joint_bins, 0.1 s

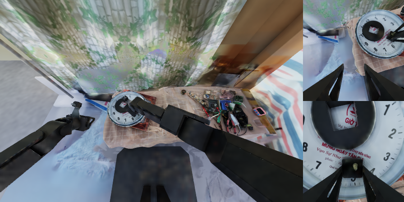R joints -32 -9 67 -50 -29 -5 58, 506 136 63, 16 20 -97, 76 -65 -1, 45. L joints -20 -55 -15 105 49 11 -34, 411 376 170, 55 -11 -83, -19 -98 0, 51. Torso joints 123. Base. Camera 217 24 700, 51 -1 -86, 0 -100 1

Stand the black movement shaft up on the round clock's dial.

128 128 128 128 128 128 128 153 128 128 128 128 128 128 128 132 128 128 128 128
